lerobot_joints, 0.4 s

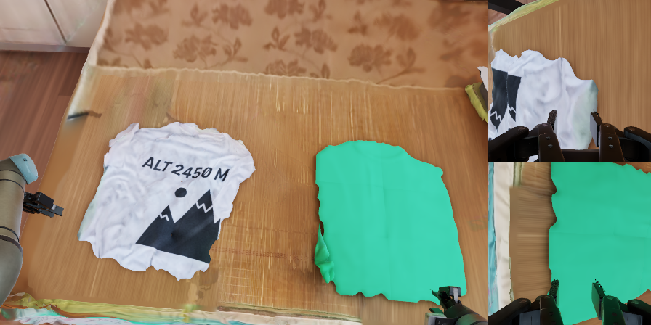R joints 32 -94 154 -168 -64 36, 388 -449 163, 52 0 -85, 85 0 52, 40. L joints 120 -44 73 -97 -122 40, 572 618 134, -2 -61 -79, 4 79 -61, 40. Camera 130 26 1257, 50 4 -86, 8 -100 0
{"right_j1.pos": 31.9, "right_j2.pos": -94.2, "right_j3.pos": 154.0, "right_j4.pos": -167.7, "right_j5.pos": -63.9, "right_j6.pos": 36.2, "right_grip.pos": 45, "left_j1.pos": 119.9, "left_j2.pos": -43.7, "left_j3.pos": 72.6, "left_j4.pos": -96.8, "left_j5.pos": -121.8, "left_j6.pos": 39.7, "left_grip.pos": 46}

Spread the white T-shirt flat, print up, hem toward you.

{"right_j1.pos": 31.9, "right_j2.pos": -94.2, "right_j3.pos": 154.0, "right_j4.pos": -167.7, "right_j5.pos": -63.9, "right_j6.pos": 36.2, "right_grip.pos": 46, "left_j1.pos": 120.3, "left_j2.pos": -44.8, "left_j3.pos": 70.7, "left_j4.pos": -93.8, "left_j5.pos": -121.6, "left_j6.pos": 40.2, "left_grip.pos": 46}
